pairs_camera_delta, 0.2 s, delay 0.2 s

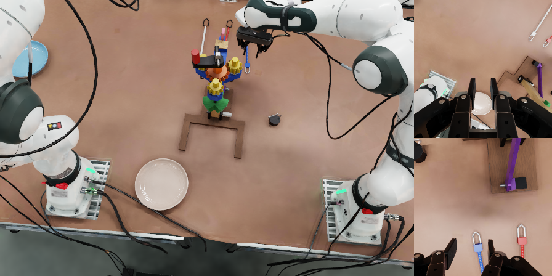R 176 -339 1229, -6 51 86, -96 -26 9, 47. L -236 -403 851, -12 35 93, 94 -27 22, 24. Camera 1153, 1 -39 -92

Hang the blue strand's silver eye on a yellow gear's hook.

R: position x=+5 y=-16 z=+60 rotation rx=+4.9 ry=-2.1 rz=-8.8 grip=-1 | L: position x=+2 y=+0 z=-1 rotation rx=-0.1 ry=+0.2 rz=+0.3 grip=-1
